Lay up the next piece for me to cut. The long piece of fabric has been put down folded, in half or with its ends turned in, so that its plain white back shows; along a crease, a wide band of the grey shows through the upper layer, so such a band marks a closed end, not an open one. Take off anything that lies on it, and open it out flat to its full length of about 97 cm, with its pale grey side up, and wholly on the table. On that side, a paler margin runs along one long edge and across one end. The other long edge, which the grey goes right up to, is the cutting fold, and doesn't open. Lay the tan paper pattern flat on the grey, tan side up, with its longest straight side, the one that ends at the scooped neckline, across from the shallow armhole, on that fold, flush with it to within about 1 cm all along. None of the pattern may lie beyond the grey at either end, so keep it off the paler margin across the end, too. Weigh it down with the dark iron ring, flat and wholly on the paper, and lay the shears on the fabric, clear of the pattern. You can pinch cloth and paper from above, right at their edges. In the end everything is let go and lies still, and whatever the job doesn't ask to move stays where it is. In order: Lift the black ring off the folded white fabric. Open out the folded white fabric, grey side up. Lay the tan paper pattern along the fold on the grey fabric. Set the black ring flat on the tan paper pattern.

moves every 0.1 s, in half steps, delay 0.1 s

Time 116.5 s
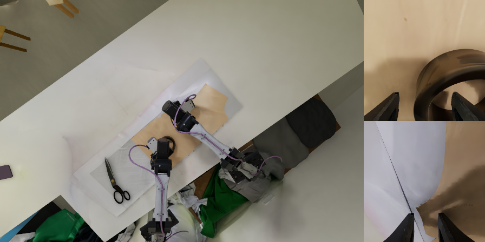C601 R517786225481597518546525415022 L504786168500600500572500569050

R510408492498498499500 L500410486
R531374475501490498500 L498376460
R552360458504482498500 L496356437
R583366433503472492500 L495356403
R593370425506466492500 L493362387
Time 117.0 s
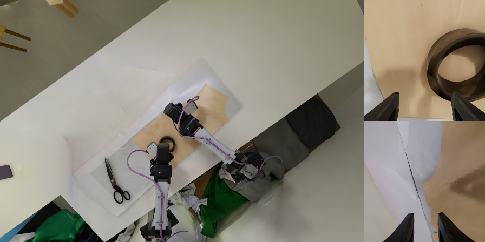C601 R521772222481597518550525417022 L503772162500600498572501569050

R567410446506474494500 L494408419
R538450468502482497500 L497450455
R516484487502490497500 L498484484
R512502489499492494500 L499498490
R512500489498494496500 L499496494
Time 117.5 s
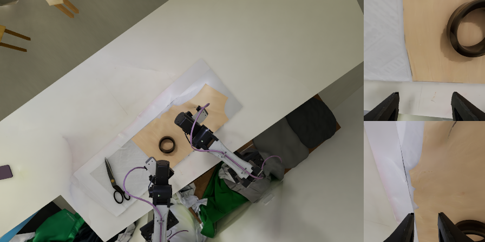C601 R529758215480596519558527423022 L503758151500600499572500569050

R511498491 L499496494
R510496492 L501496496
R506492494 L499496497
R502488497 L499496497
R501488498 L498496499
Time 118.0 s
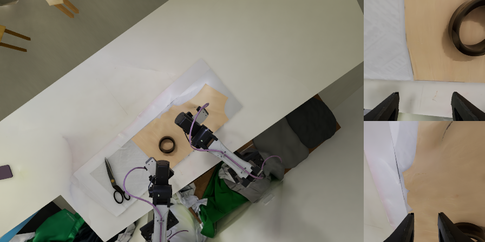C601 R531760214482597517561524425022 L503758150500600498573501569050

R500488500 L500496500
R500490500 L500494500
R500496500 L502494501
L500494500
L499494502
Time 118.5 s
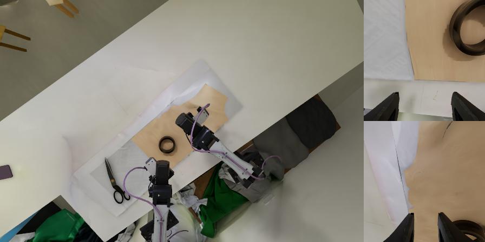C601 R531758214481597517561525425022 L503758150500600498573501569050

L499496502
L502496501
L502496501
L501496503
hold
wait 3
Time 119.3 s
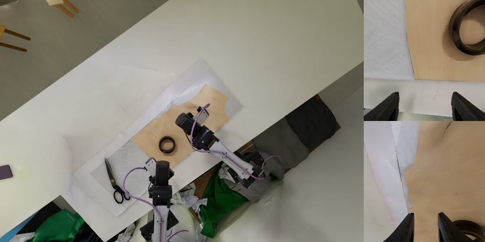C601 R531758214481597517561525425022 L503758150500600499573501569050

hold
hold
hold
hold
hold
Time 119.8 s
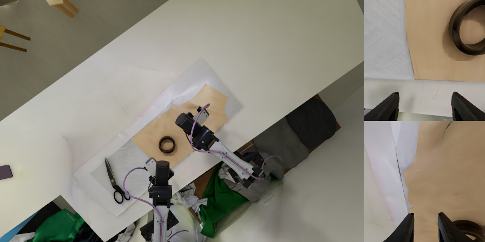C601 R531758214481597517561525425022 L503758150500600499573501569050

done
